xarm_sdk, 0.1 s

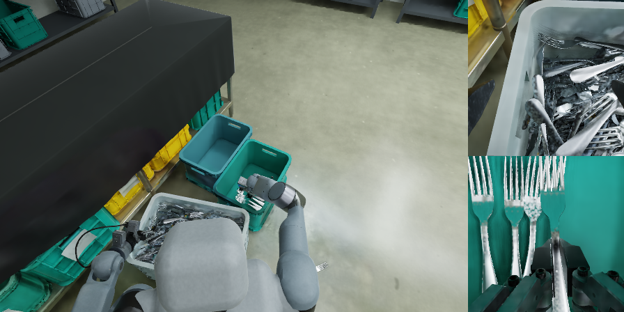R 658 -196 87, 32 1 -95, 81 -53 26, 8. L 413 337 361, 77 -20 -61, -26 -97 -1, 101. Camera -107 -56 1471, 62 -4 -79, -10 -99 -3
right.set_servo_cartesian([658.0, -196.1, 87.2, 164.6, -10.3, 59.5])
right.set_gripper_position(70)
left.set_servo_cartesian([412.9, 337.0, 360.6, -179.0, -52.3, -15.7])
left.set_gripper_position(850)

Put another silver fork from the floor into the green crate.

right.set_servo_cartesian([659.8, -195.2, 83.4, 163.9, -10.1, 59.6])
right.set_gripper_position(317)
